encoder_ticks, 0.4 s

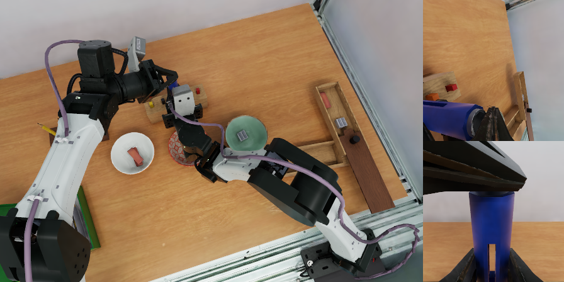R joints 40 135 73 62 37 1, 517 -11 119, 100 4 0, 4 -100 -3, 24. L joints -20 131 113 -21 46 -41, 516 -18 186, 26 -86 -43, -21 -49 85, 0. Camera 153 -3 759, 29 -9 -95, -29 -96 0
2502,3587,2883,2756,2471,2064,24,1818,3536,3339,1814,2569,1585,0

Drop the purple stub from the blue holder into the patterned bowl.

2503,3587,2871,2748,2465,2068,13,1816,3528,3389,1758,2553,1572,0
